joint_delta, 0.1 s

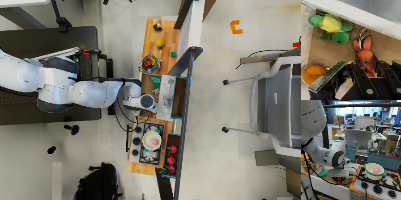R joints -20 81 6 -72 -14 150 -18, 626 -170 -70, -5 -2 -100, -20 98 -1, 24. Camera 660 -190 1092, 0 4 -100, 100 -2 0

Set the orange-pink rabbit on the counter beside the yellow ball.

R498458501456500501502476
